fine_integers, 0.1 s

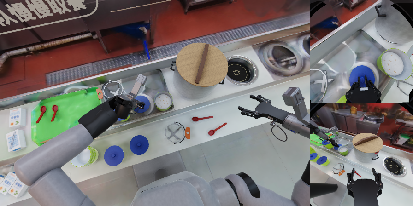R 262 -433 264, 76 30 -57, 38 -92 3, 70. L 491 -6 40, 30 -30 -90, -70 -71 0, 19. Camera 187 4 845, 32 -11 -94, -31 -95 0
26232,-43320,26397,-26007,-5315,-13657,7040,49148,-638,3970,26956,-11102,6056,1923

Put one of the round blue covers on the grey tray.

26232,-43321,26397,-26007,-5315,-13657,7040,49146,-661,3153,26965,-11098,6064,0
